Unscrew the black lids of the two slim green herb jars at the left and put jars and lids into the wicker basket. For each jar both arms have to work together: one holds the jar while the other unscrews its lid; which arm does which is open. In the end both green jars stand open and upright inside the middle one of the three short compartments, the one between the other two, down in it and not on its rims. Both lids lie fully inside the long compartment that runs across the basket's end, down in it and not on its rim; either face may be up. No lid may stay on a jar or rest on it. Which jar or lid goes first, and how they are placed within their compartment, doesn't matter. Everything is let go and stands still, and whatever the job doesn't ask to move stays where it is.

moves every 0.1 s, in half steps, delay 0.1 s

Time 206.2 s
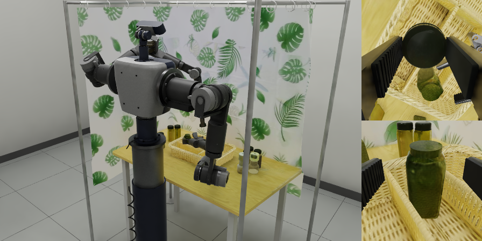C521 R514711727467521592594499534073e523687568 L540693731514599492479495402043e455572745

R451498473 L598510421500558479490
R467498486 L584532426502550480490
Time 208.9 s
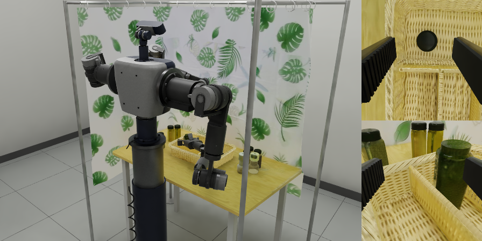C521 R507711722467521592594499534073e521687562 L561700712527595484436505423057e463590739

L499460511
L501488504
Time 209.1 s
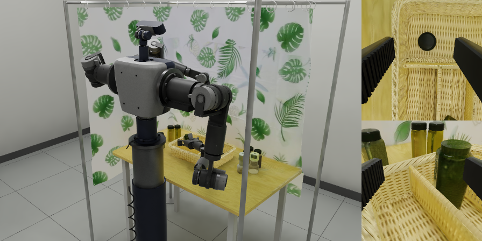C521 R507711722467521592594499534073e521687562 L562693712527595483435505424058e462584739

hold
hold
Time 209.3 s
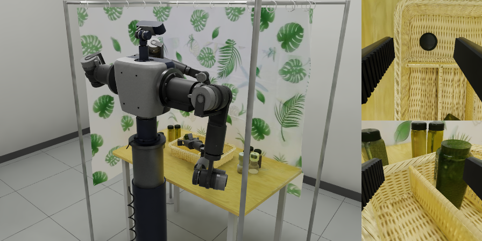C521 R507711722467521592594499534073e521687562 L562692713527595484435506424059e462582739

hold
L490504501501502502500e499490498
L464512504504510505500e494472500
L427520513508520509500e488452502
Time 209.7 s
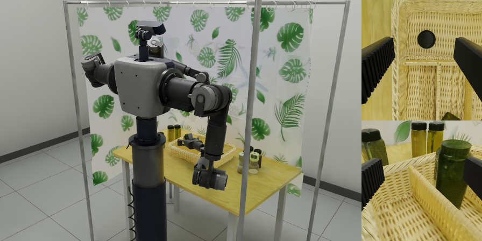C521 R507711722467521592594499534073e521687562 L559694712526595484434505425059e462581739

L387528528510526515500e483432499
L354530551511526519500e476416494
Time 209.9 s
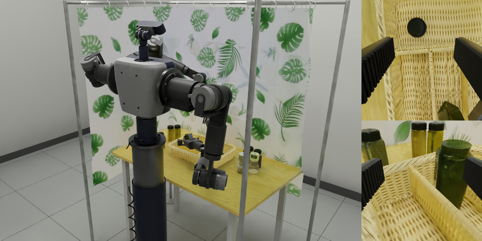C521 R507711722467521592594499534073e521687562 L549697713520597484427504432059e461575739

L327524574512520524500e472406489
L306512590511514525500e467402483
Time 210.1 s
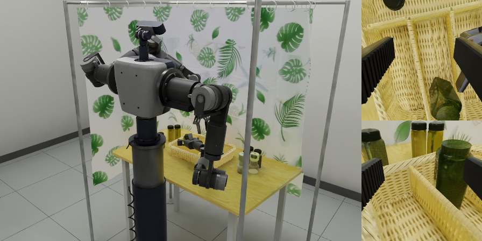C521 R507711722467521592594499534073e521687562 L533700718511598486420500440059e458566738

L295498599509506523500e462400477
L302482598507498520500e460408474
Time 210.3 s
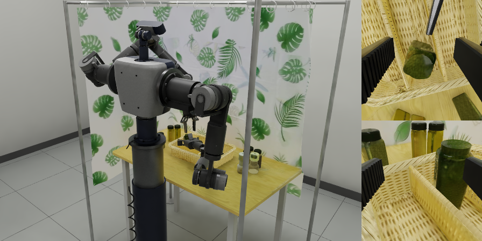C521 R507711722467521592594499534073e521687562 L511702727502599488418495444059e454556736

L317470588507492518500e461418473
L344468570508488512500e464430473
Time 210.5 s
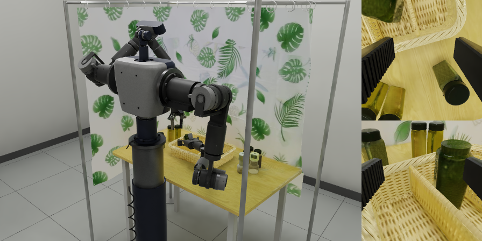C521 R507711722467521592594499534073e521687562 L490700736495599490419490443059e450547734

L384470549505490506500e472448476
L431478527504492505500e483468486
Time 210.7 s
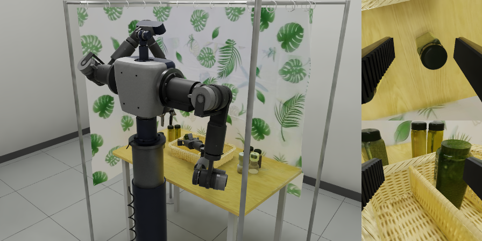C521 R507711722467521592594499534073e521687562 L475697743492599491421488440059e447541731

L474490512e493488495
L497498503
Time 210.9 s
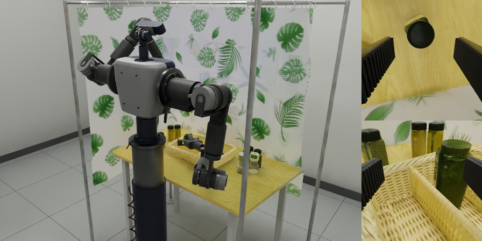C521 R507711722467521592594499534073e521687562 L469695745490599493423487437059e445538730

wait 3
R504496502e495500504
R515486505e483498511
